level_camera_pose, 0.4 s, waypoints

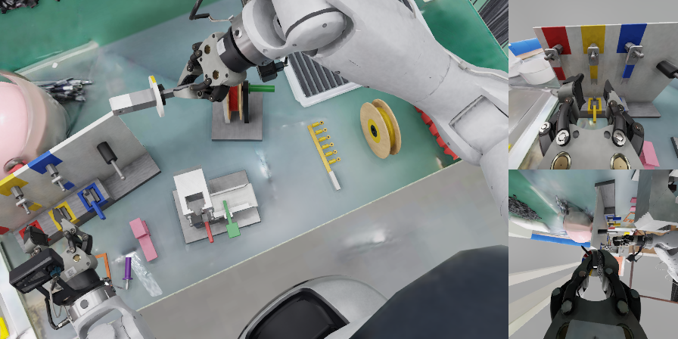R -109 620 291, -70 70 -14, 32 13 -94, 7. L -358 739 100, -58 -2 82, 82 1 58, 33. Camera 891, 0 97 25, 100 0 0
R473655323430570486532513406007 L410685275442498582582501558033

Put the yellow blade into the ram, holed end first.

R473655323430570486532513406000 L406685281442499582582500558029
